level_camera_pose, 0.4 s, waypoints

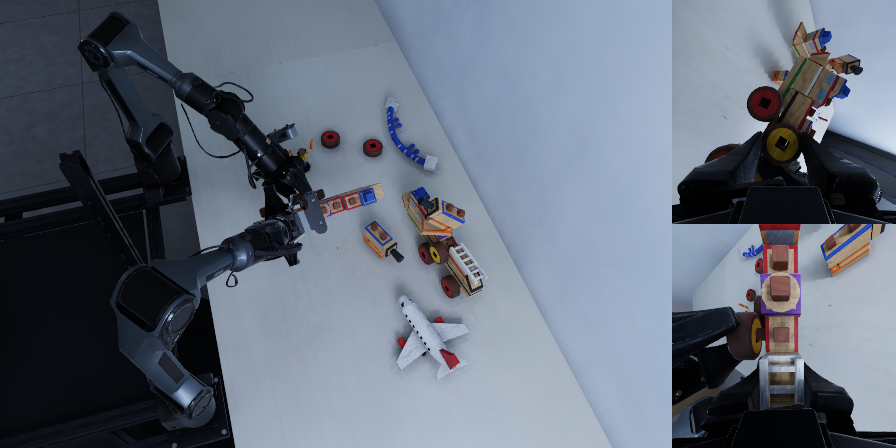R -102 973 664, 7 73 68, 29 64 -71, 31. L -80 936 712, 61 72 -33, 63 -69 -35, 51. Camera 1129, 0 83 56, 100 0 0
R475743416507573568529564429031 L480734428561572467563431465051

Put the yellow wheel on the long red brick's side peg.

R475743416507573568529564429018 L480734428561572467563430466040
